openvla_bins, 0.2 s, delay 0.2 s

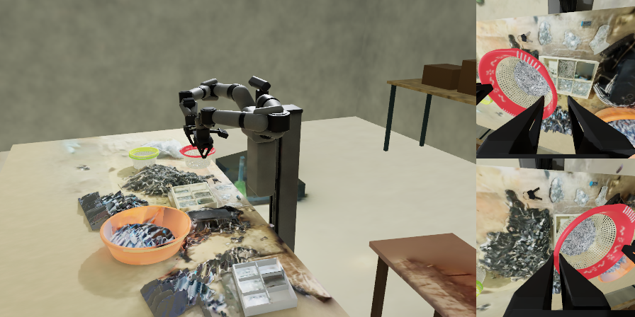R -208 -67 1974, 9 99 14, 31 11 -95, 8. L -154 -21 1836, -6 84 55, 34 53 -78, 39. Base. Camera 834, 0 -94 -34

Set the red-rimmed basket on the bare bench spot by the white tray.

128 128 128 128 128 128 0 127 129 128 127 128 129 112 128 128 128
